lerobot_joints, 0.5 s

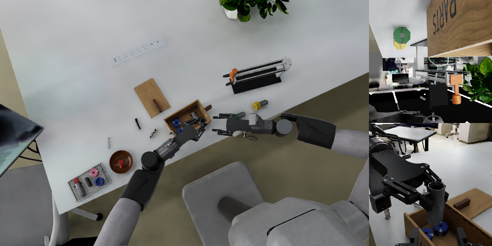R joints 27 60 -64 -106 49 -12 12, 416 -32 176, 50 85 -18, 86 -50 1, 45. L joints -72 52 108 -89 108 24 29, 442 23 192, 26 -95 -16, 96 27 0, 25. Camera 283 172 1120, 20 -9 -98, -41 -91 0
{"right_j1.pos": 27.0, "right_j2.pos": 59.6, "right_j3.pos": -64.4, "right_j4.pos": -105.7, "right_j5.pos": 49.4, "right_j6.pos": -12.0, "right_j7.pos": 12.1, "right_grip.pos": 63, "left_j1.pos": -72.1, "left_j2.pos": 51.6, "left_j3.pos": 108.5, "left_j4.pos": -88.6, "left_j5.pos": 108.4, "left_j6.pos": 23.8, "left_j7.pos": 29.0, "left_grip.pos": 36}

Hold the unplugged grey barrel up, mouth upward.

{"right_j1.pos": 29.1, "right_j2.pos": 52.6, "right_j3.pos": -65.0, "right_j4.pos": -102.2, "right_j5.pos": 47.6, "right_j6.pos": -8.6, "right_j7.pos": 10.7, "right_grip.pos": 65, "left_j1.pos": -72.1, "left_j2.pos": 51.6, "left_j3.pos": 108.5, "left_j4.pos": -88.6, "left_j5.pos": 108.4, "left_j6.pos": 23.8, "left_j7.pos": 29.0, "left_grip.pos": 17}
